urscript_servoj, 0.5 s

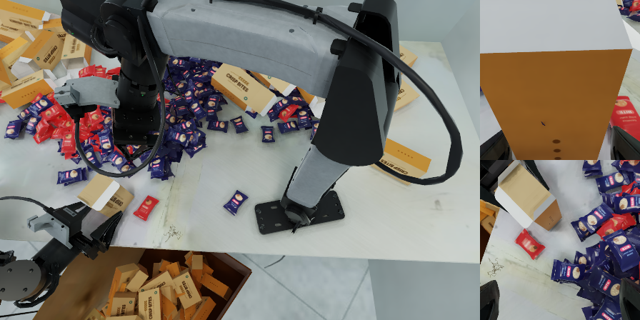R joints 54 90 84 -65 -22 -37, 152 -85 198, -12 46 -88, 99 11 -8, 85. L joints -100 114 29 60 -58 -21, 77 26 44, 75 -62 -24, -65 -76 -2, 68. Camera -122 -235 599, 43 -8 -90, -18 -98 0
servoj([0.9413, 1.5646, 1.4654, -1.1349, -0.3752, -0.6505]) # right
rq_move(34) # right
servoj([-1.7508, 1.9966, 0.4986, 1.0452, -1.0054, -0.3698]) # left
rq_move(79) # left

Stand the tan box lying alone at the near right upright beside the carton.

servoj([0.7910, 1.5500, 1.5844, -1.3040, -0.2933, -0.4889]) # right
rq_move(32) # right
servoj([-1.9480, 1.7561, 0.4512, 0.6554, -1.1748, -0.5917]) # left
rq_move(78) # left
